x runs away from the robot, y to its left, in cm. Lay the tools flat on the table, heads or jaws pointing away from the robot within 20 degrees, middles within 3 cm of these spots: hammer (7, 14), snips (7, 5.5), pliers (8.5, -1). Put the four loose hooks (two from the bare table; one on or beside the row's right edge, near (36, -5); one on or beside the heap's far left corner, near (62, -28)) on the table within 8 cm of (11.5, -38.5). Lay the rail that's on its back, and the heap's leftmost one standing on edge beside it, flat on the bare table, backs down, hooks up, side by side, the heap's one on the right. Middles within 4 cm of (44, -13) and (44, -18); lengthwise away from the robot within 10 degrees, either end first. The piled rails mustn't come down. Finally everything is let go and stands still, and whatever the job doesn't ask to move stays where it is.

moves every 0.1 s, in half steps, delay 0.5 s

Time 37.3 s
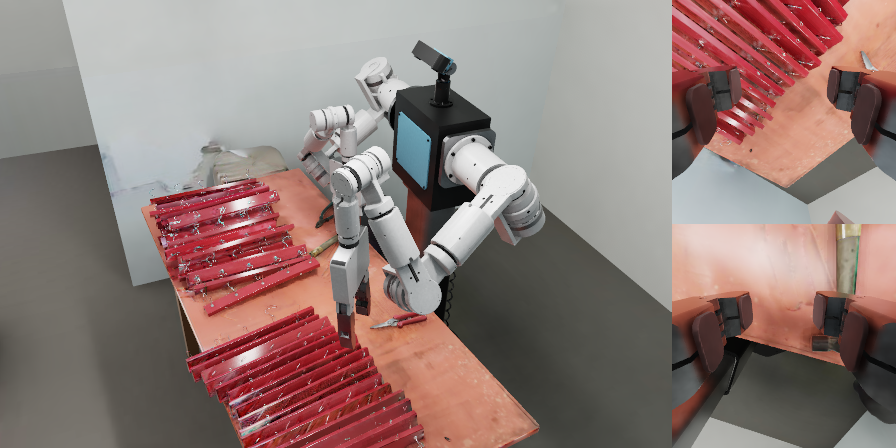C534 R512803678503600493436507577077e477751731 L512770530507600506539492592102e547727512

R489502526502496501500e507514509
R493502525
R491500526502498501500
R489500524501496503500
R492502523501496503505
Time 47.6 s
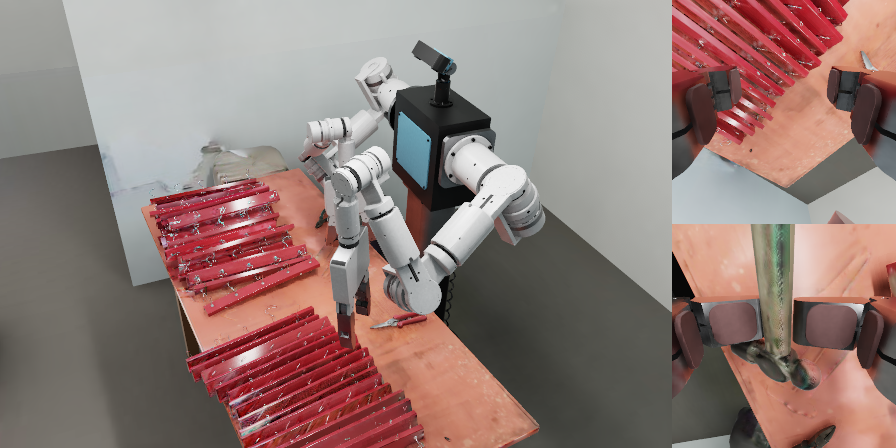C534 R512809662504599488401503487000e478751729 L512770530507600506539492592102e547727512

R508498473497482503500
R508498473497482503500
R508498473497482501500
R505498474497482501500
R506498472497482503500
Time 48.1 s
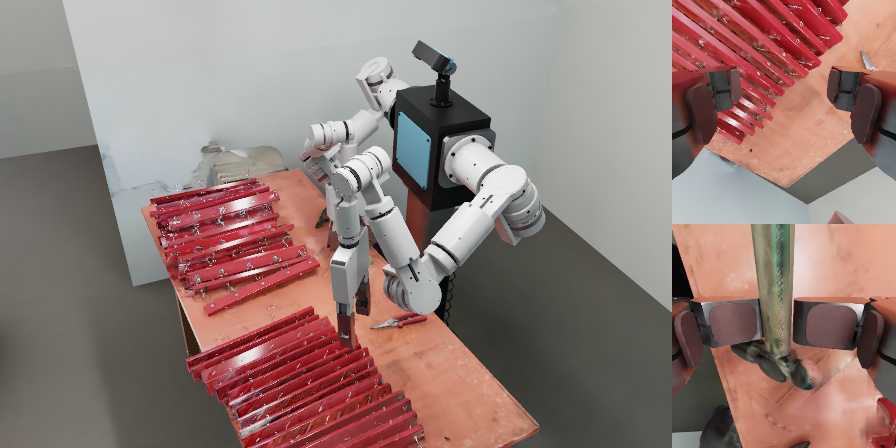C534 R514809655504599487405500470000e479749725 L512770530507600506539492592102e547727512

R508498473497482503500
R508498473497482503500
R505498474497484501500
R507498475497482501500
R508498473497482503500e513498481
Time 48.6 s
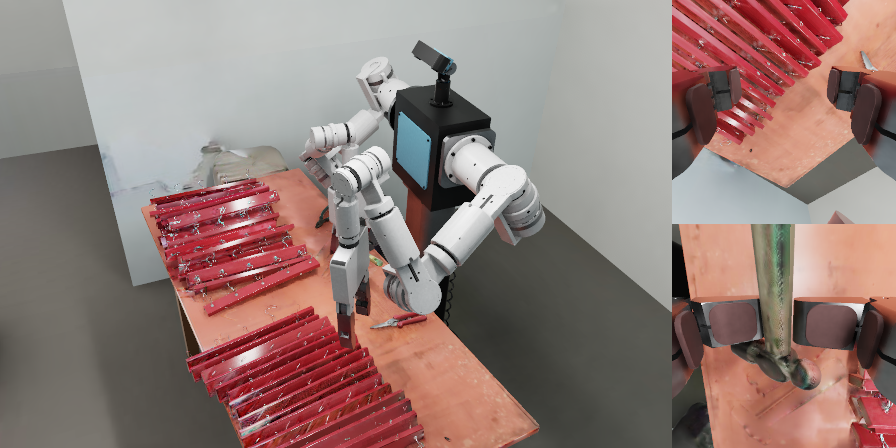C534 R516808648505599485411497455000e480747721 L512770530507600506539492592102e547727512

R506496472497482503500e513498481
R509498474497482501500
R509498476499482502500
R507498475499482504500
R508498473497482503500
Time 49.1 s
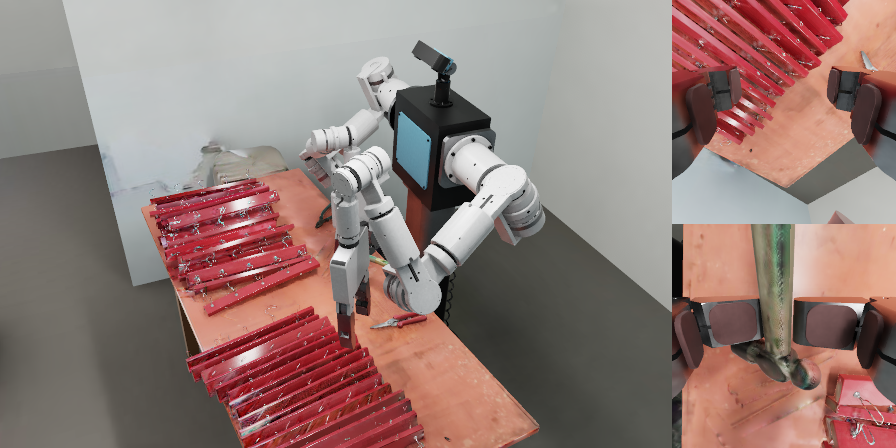C534 R517808641505598483420494440000e480744718 L512770530507600506539492592102e547727512

R506498472497482501500
R506498472497482503500
R506498472495482502500e510500489
R508498473495482502500e510502489
R509498476495484502500
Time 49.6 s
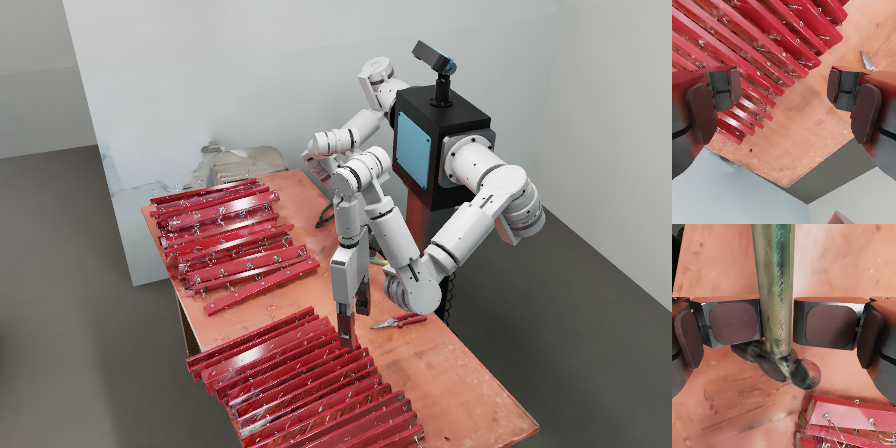C534 R519807634506598481431490428000e482742714 L512770530507600506539492592102e547727512

R507498475494484504500
R507498475494484504500
R508498473494482504500
R507498475494484504500
R506498477494484504500
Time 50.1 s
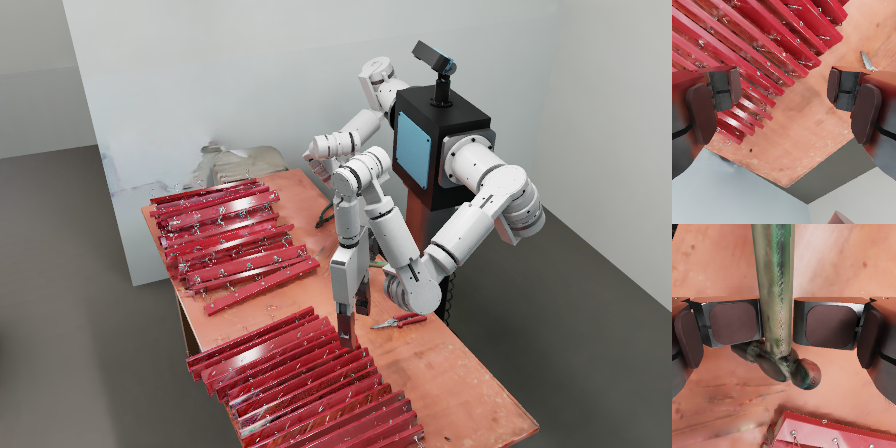C534 R521807627507598479445486418000e483741711 L512770530507600506539492592102e547727512

R505498474494482504500
R506498472494482504500e512504491
R507498475494484504500e512506491
R511496476495484502500
R507498475494482504500
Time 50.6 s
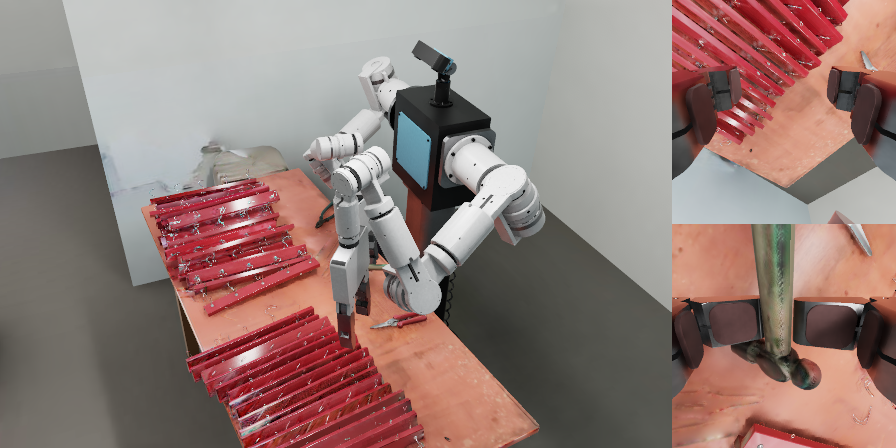C534 R523806620507596475459480411000e484740710 L512770530507600506539492592102e547727512

R508498473494482504500
R507498475494484504500
R505498474494484504500
R505498474494484504500
R505498474494482504500
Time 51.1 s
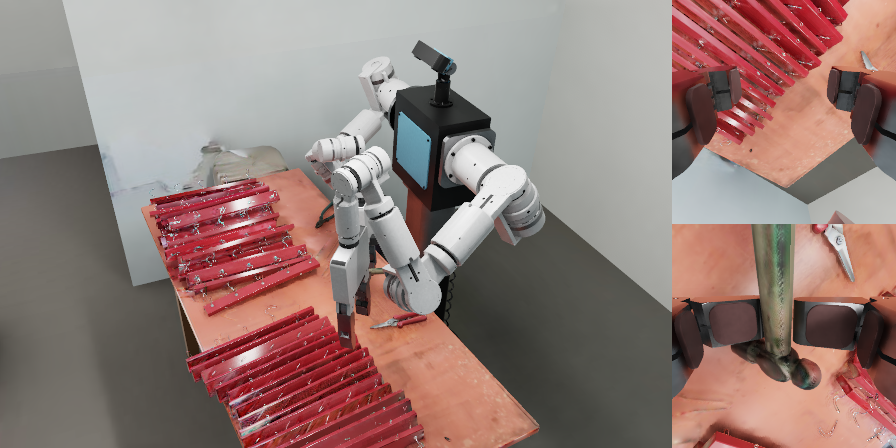C534 R524806613507595471475473407000e486740708 L512770530507600506539492592102e547727512

R506498477494484504500
R504498476494484504500
R505498474494482504500
R506498472494484504500
R505498474494484504500
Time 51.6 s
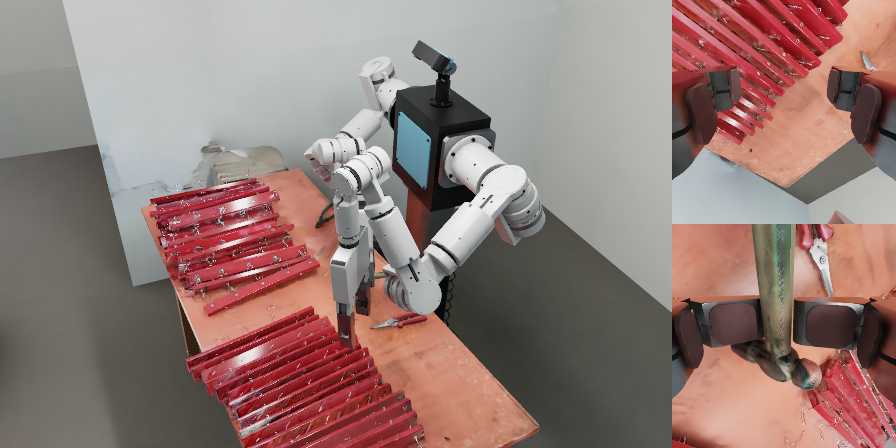C534 R526805606509594466491467406000e485738707 L512770530507600506539492592102e547727512

R504498476494484504500
R505500474494484504500
R505500474494482504500
R504498476494484504500
R504498476495492502500
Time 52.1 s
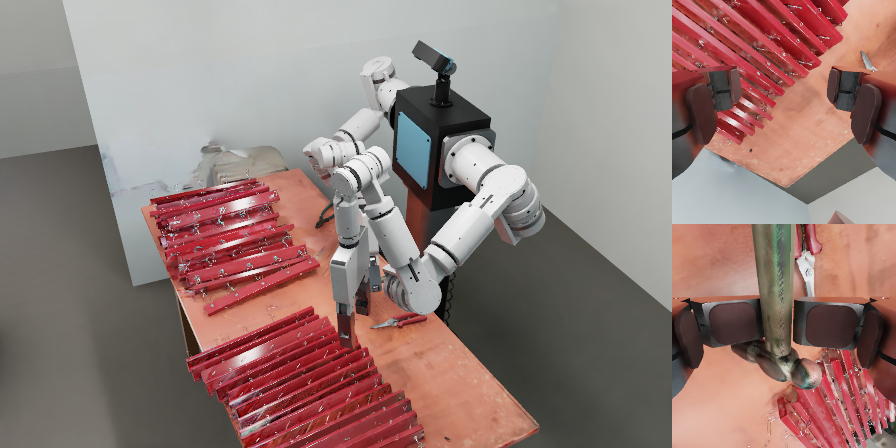C534 R528805599511592463507462408000e484734706 L512770530507600506539492592102e547727512

R505500474494498500500
R506500472494498500500
R506500472494498500500
R505500474494500500500
R507502475494500500500
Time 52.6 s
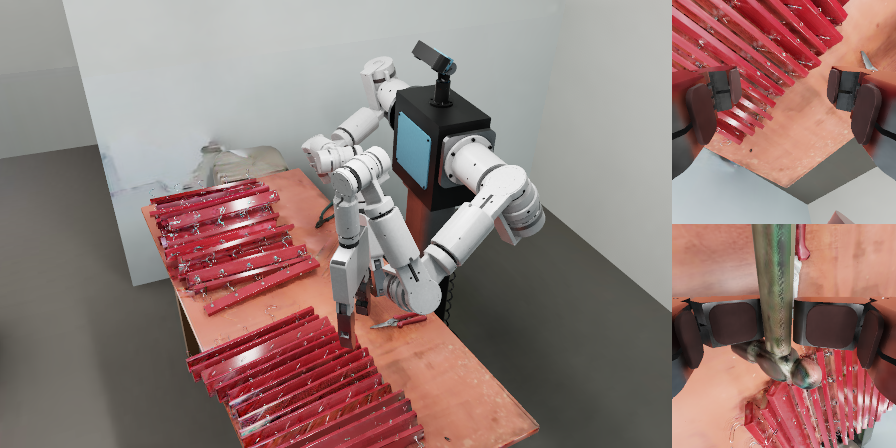C534 R530804592513591460521458412000e483732706 L512770530507600506539492592102e547727512

R504502482
R505500481496502501500
R505500474494504500500
R507502475494504500500
R505502474494504500500
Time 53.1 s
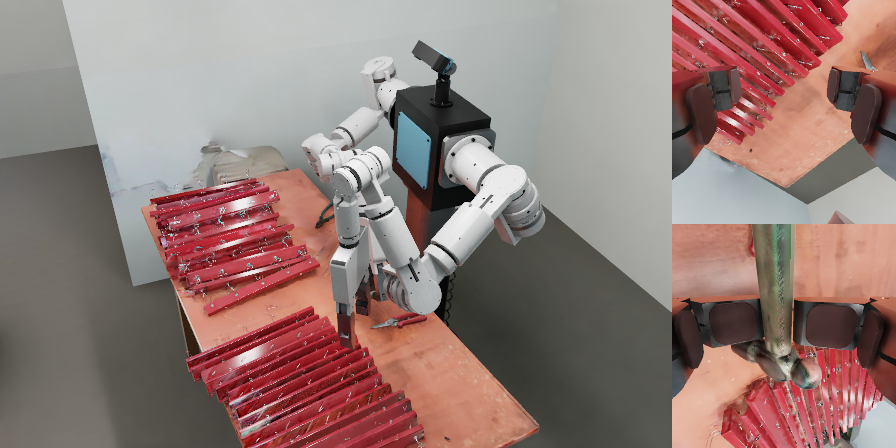C534 R531804585514588455523453415000e483730705 L512770530507600506539492592102e547727512

R506502472494502498500
R506502472494504498500
R505500474494504500500
R506500479494504500500
R506504479494504498500
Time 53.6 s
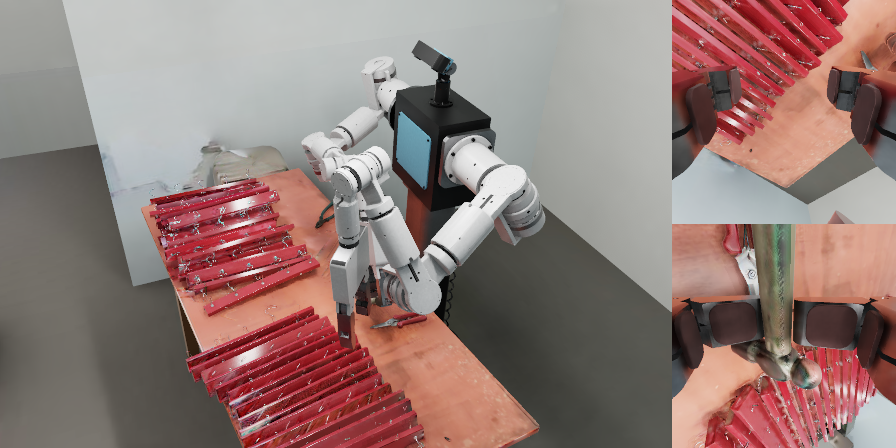C534 R533805579513586450520448417000e483729704 L512770530507600506539492592102e547727512

R506508479496502499500
R506508479496504501500
R505506481496504501500
R505506485496502501500
R503506486
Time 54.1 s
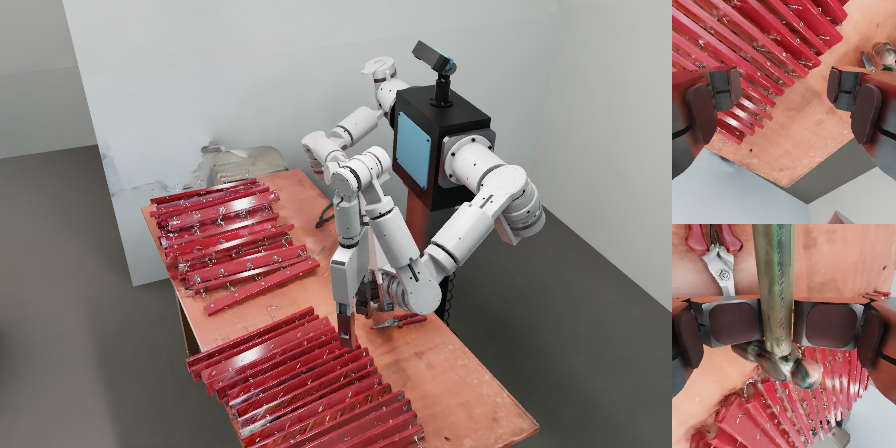C534 R535805572513582444516443419000e483728704 L512770530507600506539492592102e547727512

R503506486498502499500
R503504486
R504504489498502499500
R503502491
R501506496
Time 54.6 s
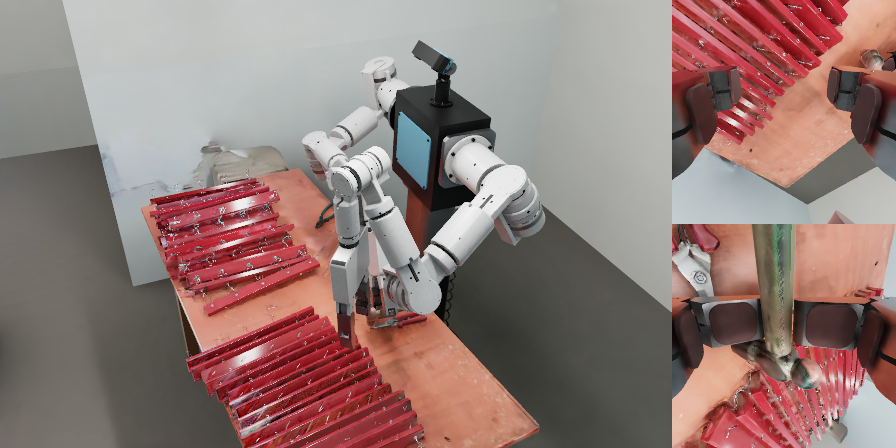C534 R536806567512579440513439422000e484727703 L512770530507600506539492592102e547727512

R501508498
R501508498
R501506498
R501506498
R501506498
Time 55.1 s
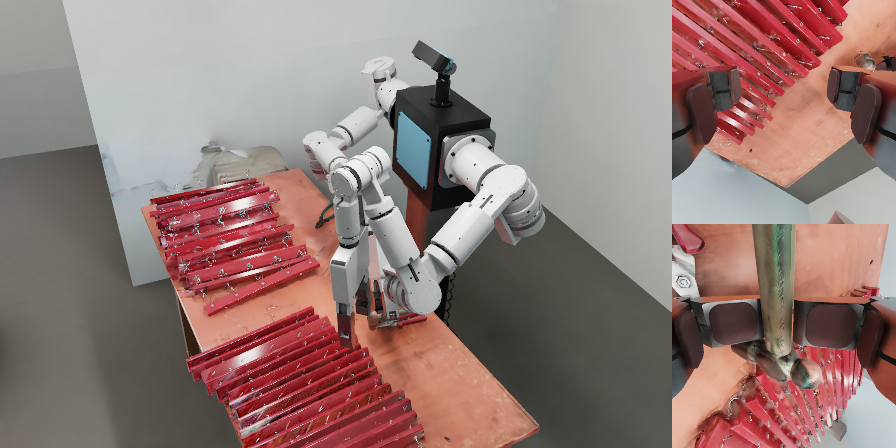C534 R537807564512578438512437423000e484727703 L512770530507600506539492592102e547727512

R501506498
R500506500
R500504500
R501504498
R501506498
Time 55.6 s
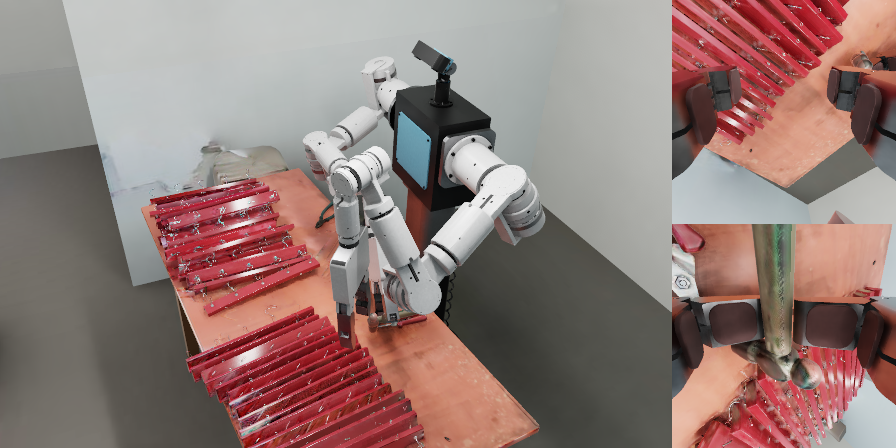C534 R537809564512578438512437423000e484727703 L512770530507600506539492592102e547727512

R501506498
R501504498
R498504499
R500502500501500503523
R500500500501500503523
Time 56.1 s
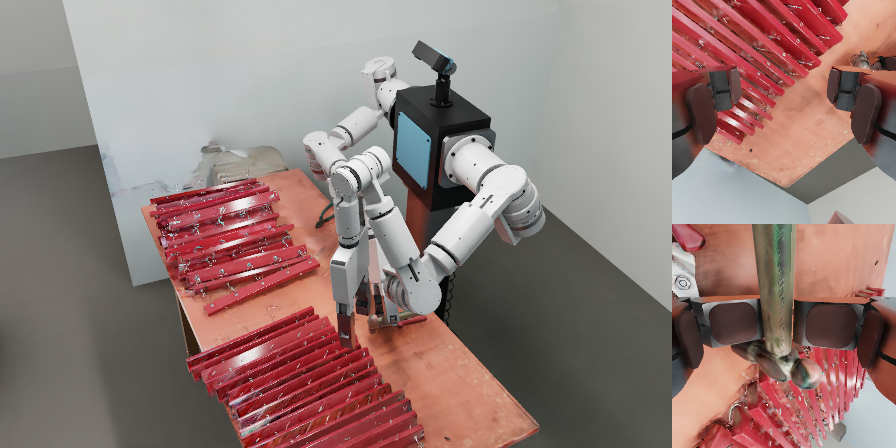C534 R537811564512578438512437423000e484727703 L512770530507600506539492592102e547727512

R501500498502500501518
hold
hold
R502498501502502501507
hold
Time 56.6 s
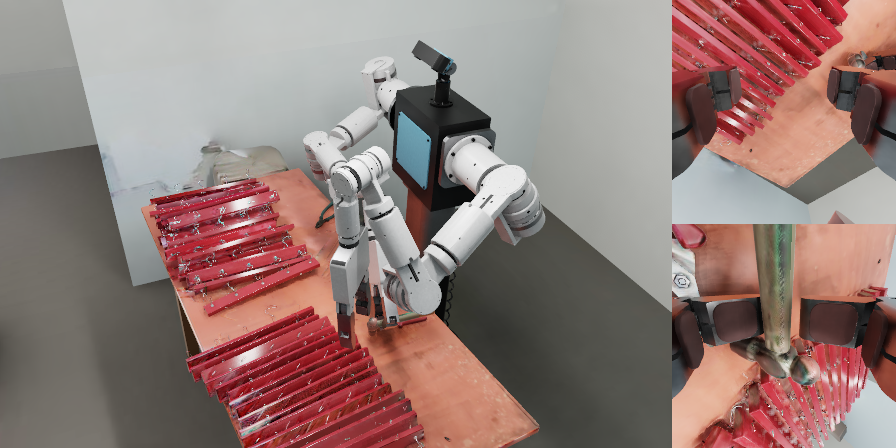C534 R537812564511578438512437423014e484727703 L512770530507600506539492592102e547727512

hold
hold
hold
hold
hold
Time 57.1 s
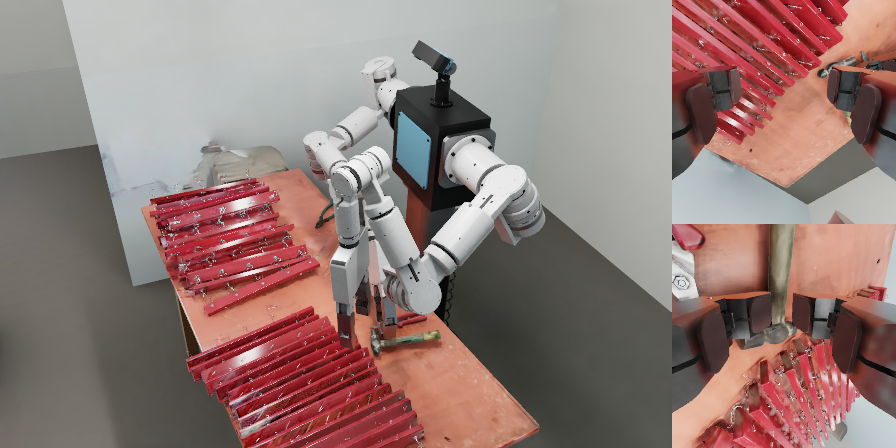C534 R537811564512578438511437423023e484727703 L512770530507600506539492592102e547727512

hold
R501502498502500501529
R501504498502500501528
R500506500501500503509
hold
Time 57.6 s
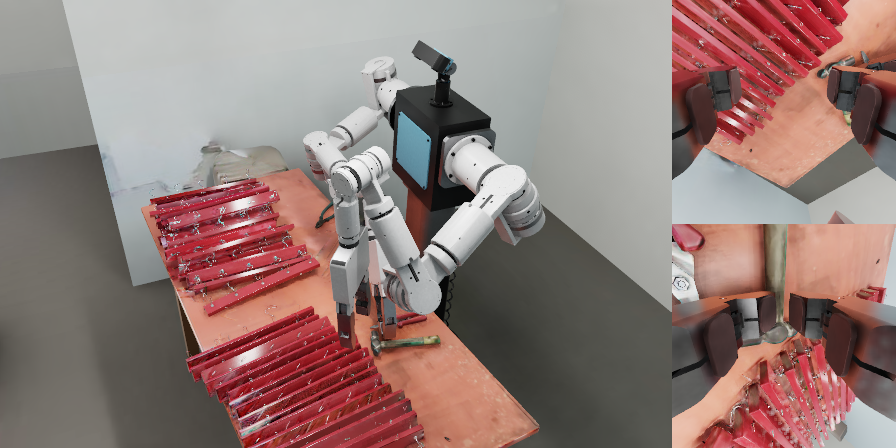C534 R537811564512578438511437423023e484727703 L512770530507600506539492592102e547727512

hold
hold
hold
hold
hold
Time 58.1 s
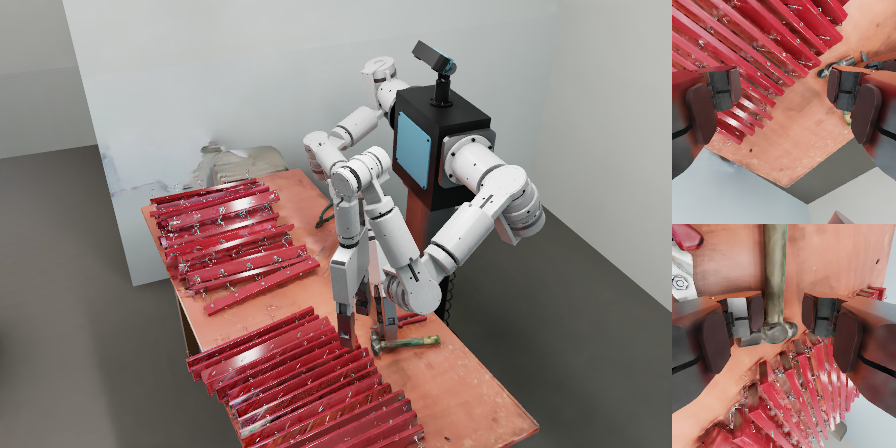C534 R537812564511578438512437423051e484727703 L512770530507600506539492592102e547727512

hold
hold
hold
hold
hold
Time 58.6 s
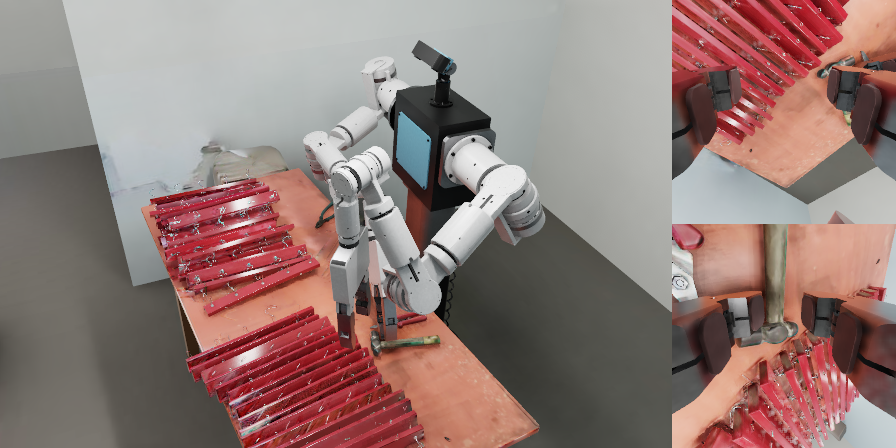C534 R537812564511577438512437423050e484727703 L512770530507600506539492592102e547727512

R499490508
R497480514
R497474514e499528515
R497474514e500536517
R503476514
R501476515
R498480512e503530514
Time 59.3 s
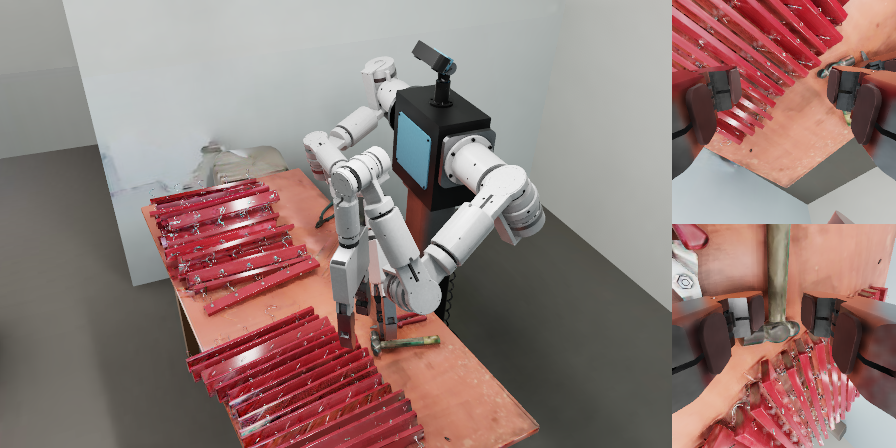C534 R537811565511578438512437423050e484728703 L512770530507600506539492592102e547727512

R492488516502498501500e510540512
R498494525504496499500
R495496526506496500500
R493496525506496500500e508518503
R491494526506496502500e513524500
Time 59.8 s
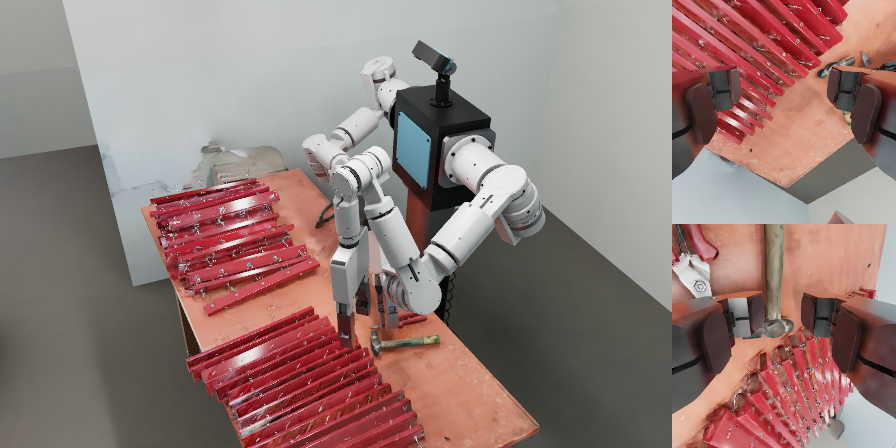C534 R537804568511578438513437423050e484731705 L512770530507600506539492592102e547727512

R497496526506498500500
R493496525508496503500
R495496519506496502500
R493496519506498502506e509512499
R491500524506496502506e509514499
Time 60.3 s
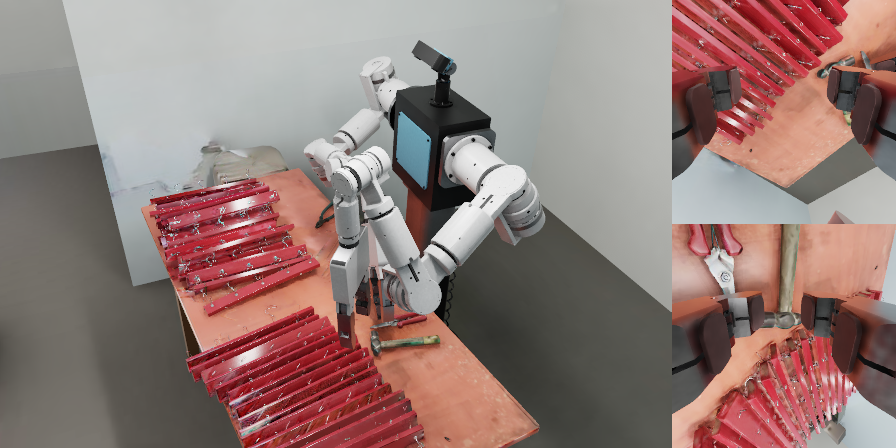C534 R534803575512581442516441421050e485736707 L512770530507600506539492592102e547727512

R497498526506496500500
R492500527508496501500
R491500524508496503500
R491500524508496503500
R491498526508496503500
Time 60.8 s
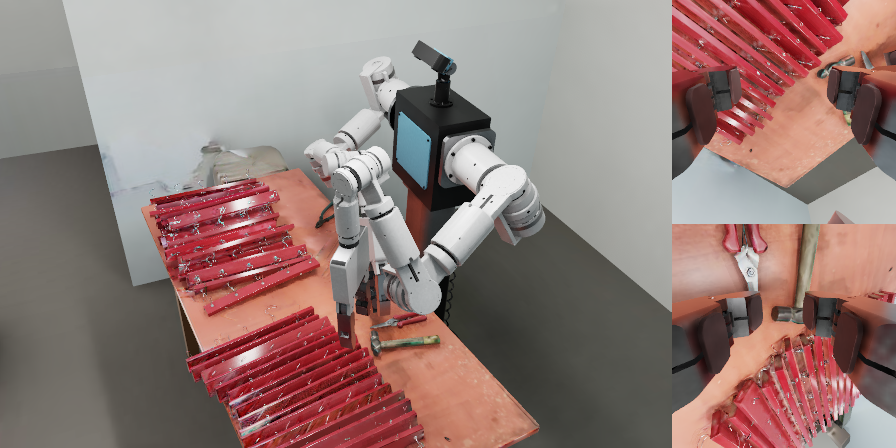C534 R532802581512584448519446418055e485737707 L512770530507600506539492592102e547727512

R491498526508496503500
R491500524506496502500
R491500524506496502500
R491500526508496503500
R491500526508496503500
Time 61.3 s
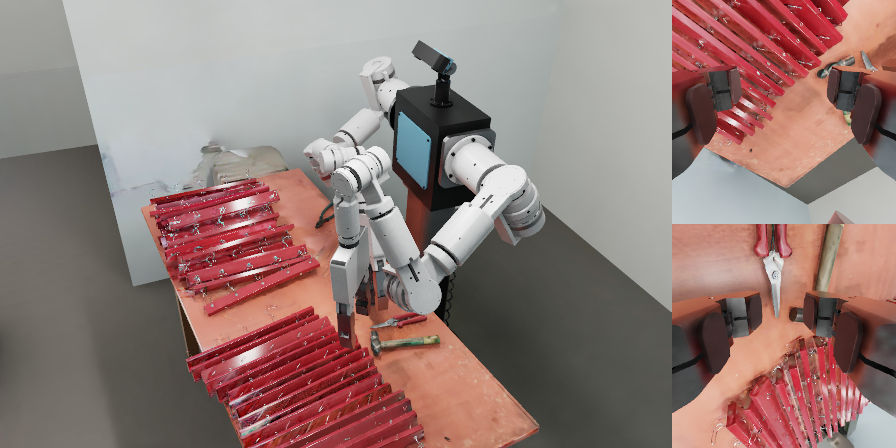C534 R530803588512588454523453415055e485735706 L512770530507600506539492592102e547727512

R491500526508496503500e503500499
R491500526508496503500e503502499
R493498525506496502500
R493498525506496502500
R491500524506496502505
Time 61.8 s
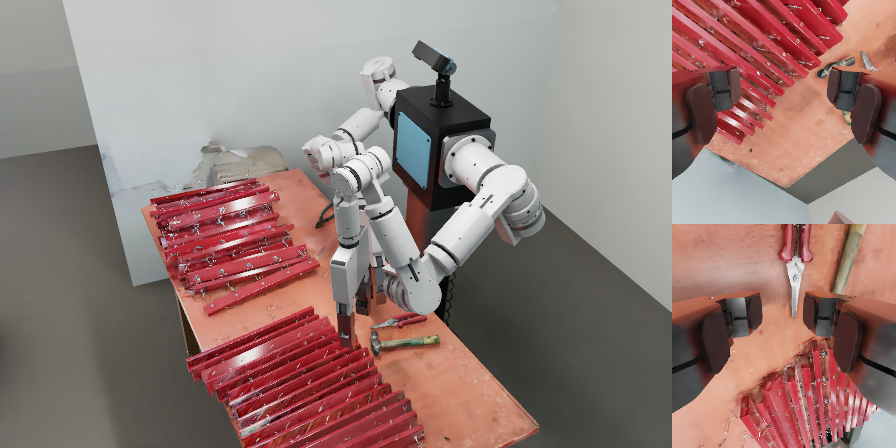C534 R529803595512591461528459413055e483733706 L512770530507600506539492592102e547727512

R491500524504496501505
R491500526504496501500e504522506
R490500528503496503500e509526505
R497500526502496501500
R495500526502494501500
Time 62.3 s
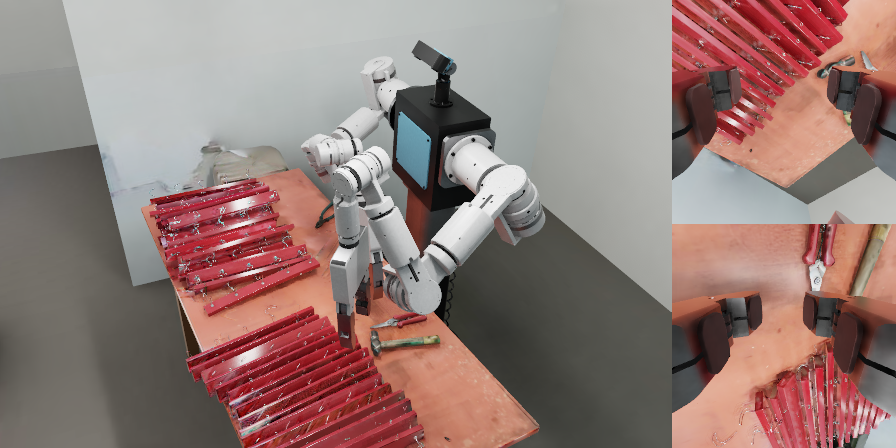C534 R527803602512594467532465412057e483732706 L512770530507600506539492592102e547727512

R492500527503494503500
R491500526
R491500524504496501500e505518504
R491500526504496501500e508520503
R495500526502496501500
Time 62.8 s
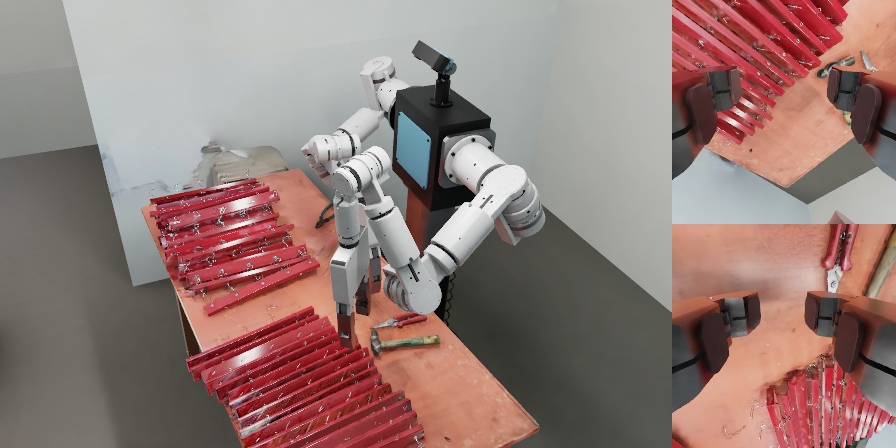C534 R525803609511595470536468412059e483734708 L512770530507600506539492592102e547727512

R495500526503496503500
R491500526503496503500
R492498527503496503500
R490500528503496503500e502514507
R491500524502496501500e504516506
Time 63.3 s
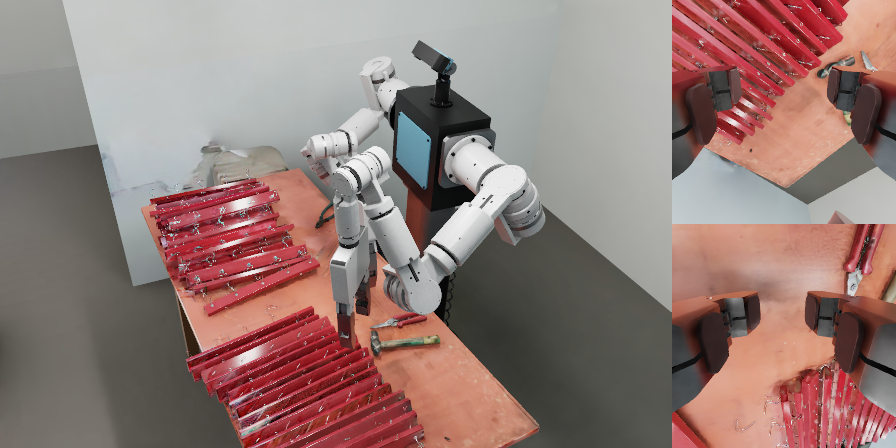C534 R522803616510596473540471413059e482736710 L512770530507600506539492592102e547727512

R496500524502496501505
R492500527504496501505
R492500527504496501500
R491500526503496503500
R491500526503496503500
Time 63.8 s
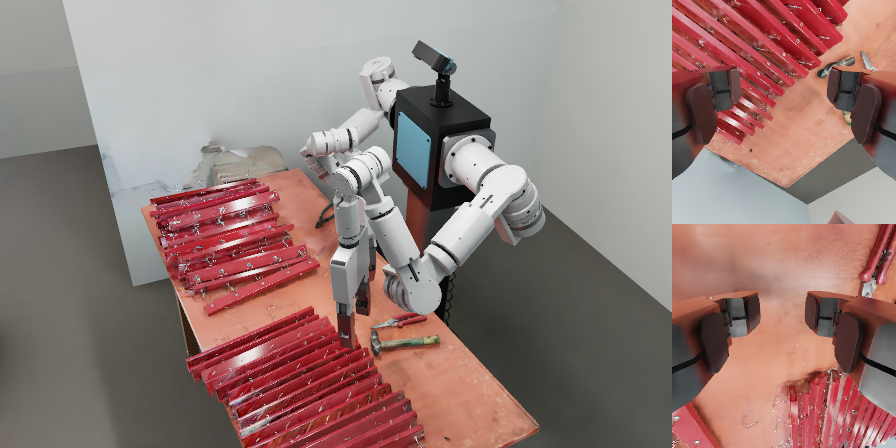C534 R520803623509597476544475414059e481737711 L512770530507600506539492592102e547727512

R491500526503496503500e504514506
R491500526503494503500e504516506
R497498526
R493498525502496501500
R491500526
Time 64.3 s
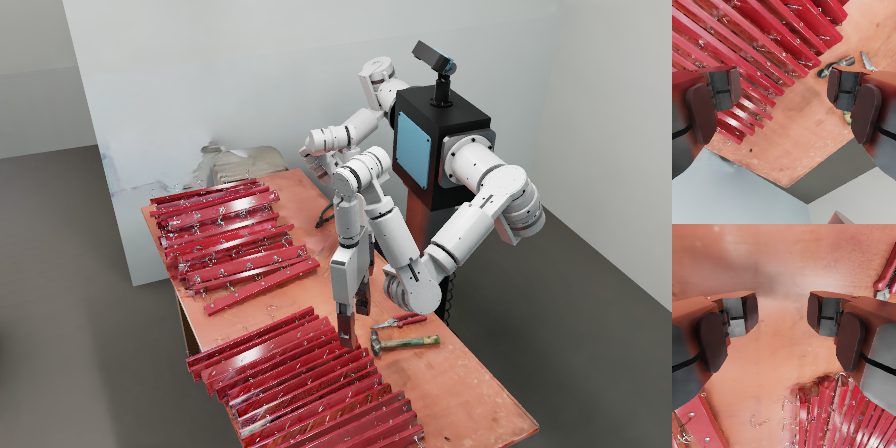C534 R518803630508598479548478415064e480739713 L512770530507600506539492592102e547727512

R491502526502496501500
R491502526504494501500
R491500526e502512507
R491500526502496501500e503516510
R494500528502496501500
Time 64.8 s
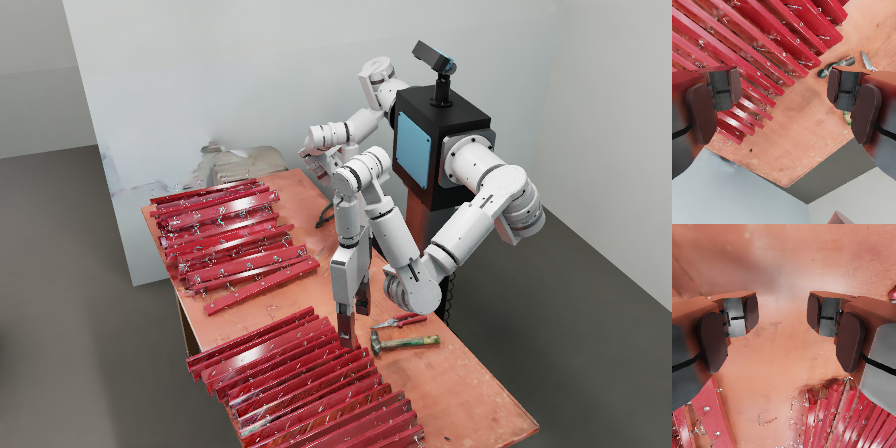C534 R516802637507598482552481417063e479741716 L512770530507600506539492592102e547727512

R492500527502496501500
R491500524502496501505
R491500526502496501505
R492500527502494501500
R492502527e501516515
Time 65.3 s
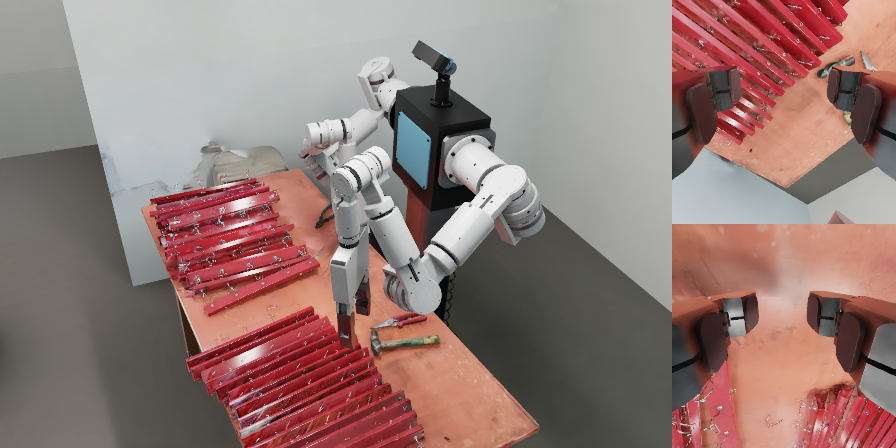C534 R514803644506599485556484418063e478743719 L512770530507600506539492592102e547727512

R490502528503496499500e502518513
R492500527501496498500
R491500526500496500500
R491502526502496501500
R491502526502496501500
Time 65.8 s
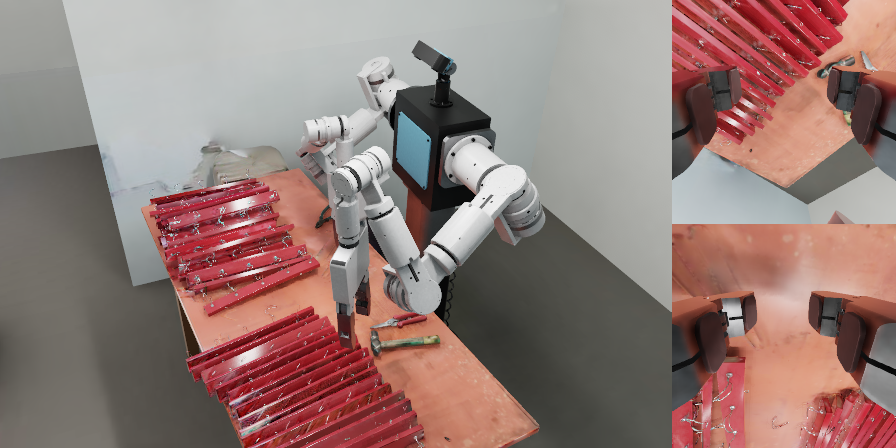C534 R512803652506599487559486421067e477744722 L512770530507600506539492592102e547727512

R491500526502494501500
R492500527
R492500527503496499500e504514512
R491500526e505516510
R493500525501496498500
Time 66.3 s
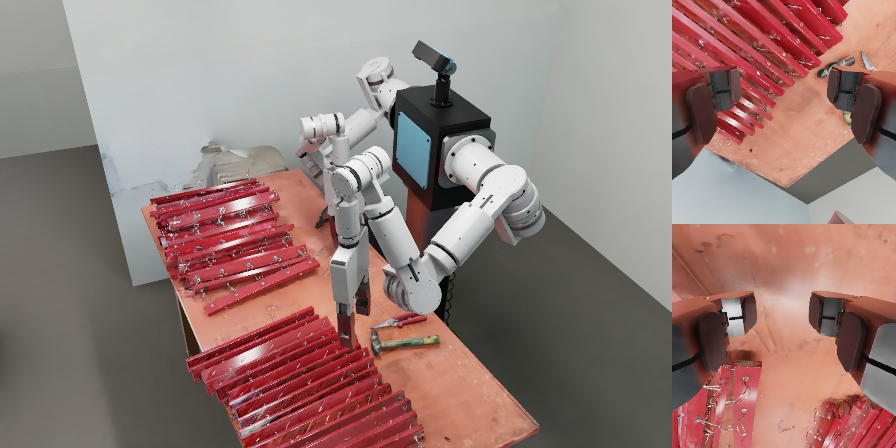C534 R509803659507599488562487423067e476746726 L512770530507600506539492592102e547727512

R491502524500494500500
R491502526502496501500
R491500526502496501506
R491500526502496501506
R490500528502496501500e505514510
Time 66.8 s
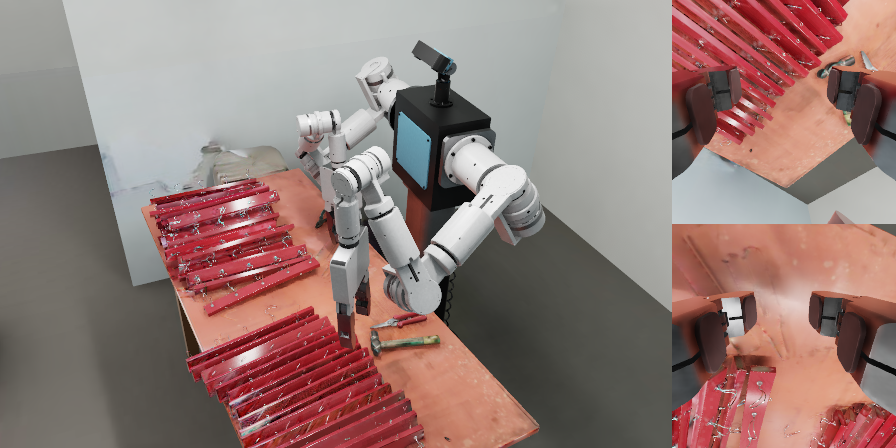C534 R507803666508599490565488425067e475748730 L512770530507600506539492592102e547727512

R492502529503496499500e507516509
R495502526501496498500
R491500524502496501500
R491500526502496501500
R491500526502494501500
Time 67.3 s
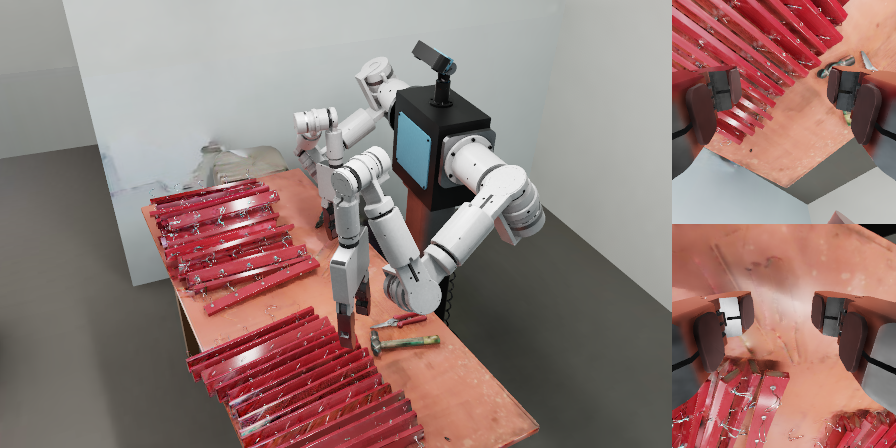C534 R505803673508599492569489428073e474749734 L512770530507600506539492592102e547727512

R491500526
R492500527503496499500e507516509
R492502527503494499500e510518508
R493502525
R492502527500496500500
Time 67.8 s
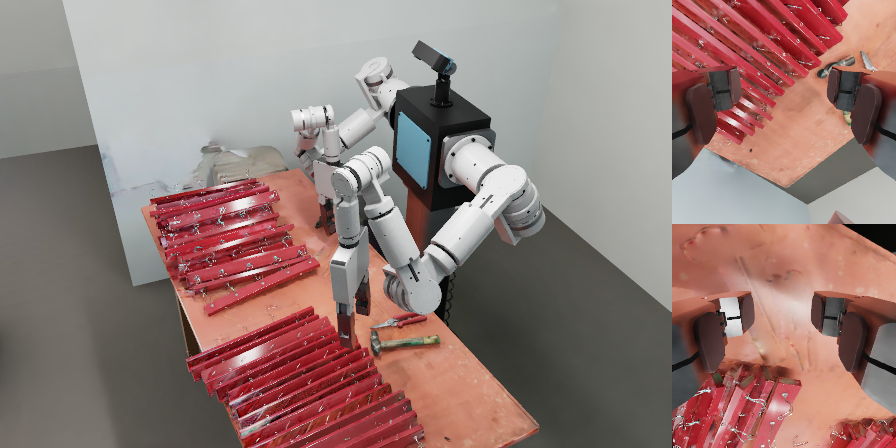C534 R503804680508600494572490431073e474752738 L512770530507600506539492592102e547727512

R491500526502496501500
R491500526502496501500
R491500526502496501500
R491500526502496501505e505510510
R491500526503496499505e505510510
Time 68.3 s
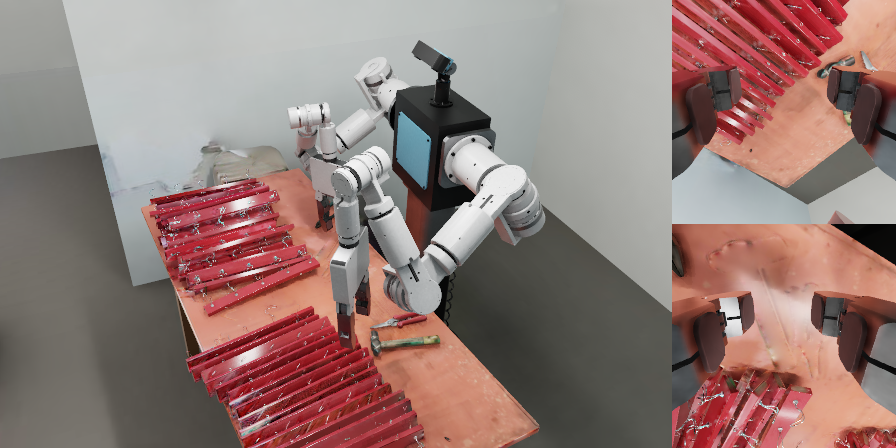C534 R500804687509600496574491434073e474754741 L512770530507600506539492592102e547727512

R493502525501496498500
R492502527502496501500
R492500529502496501500
R491500526502494501500
R490502528
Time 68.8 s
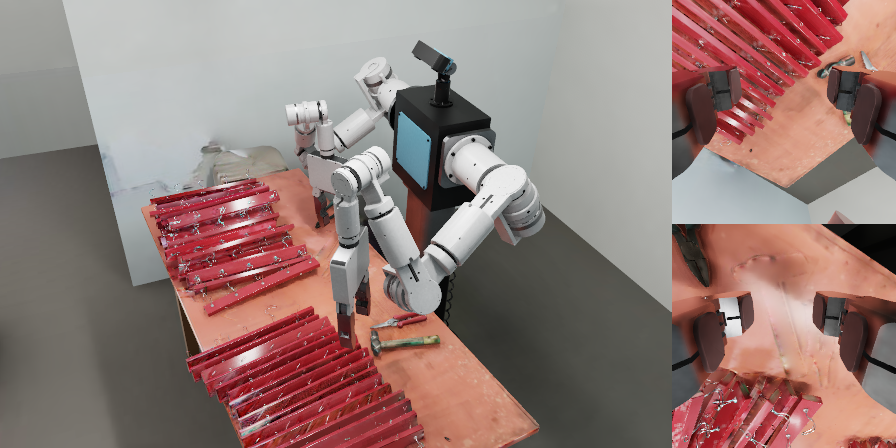C534 R498804694508600499577493437076e474755745 L512770530507600506539492592102e547727512

R491500526502496501500
R492500527503496499500
R491500526501496498500
R490502528500496500500
R492502529502496501500
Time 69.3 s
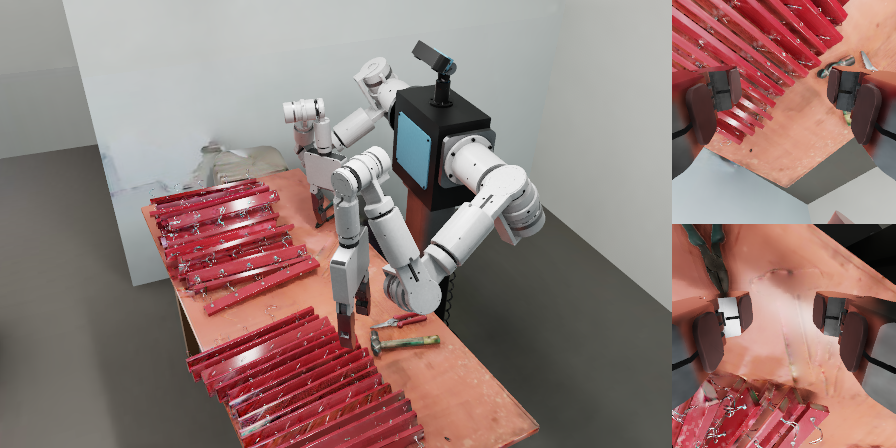C534 R496804701508600500580494440077e473756750 L512770530507600506539492592102e547727512

R492500527502496501500
R491500526502496501500
R490500528502496501500
R491500526503496499500e491490531
R495502515e492490523
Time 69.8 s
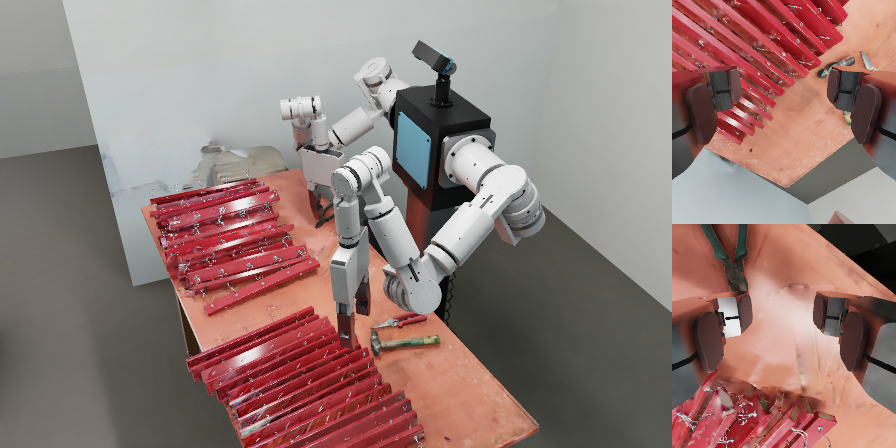C534 R494804708509600502582494443077e472756756 L512770530507600506539492592102e547727512

R495502515502498501505
R496500518502496501505
R493500519
R494500517500498500500
R495500515
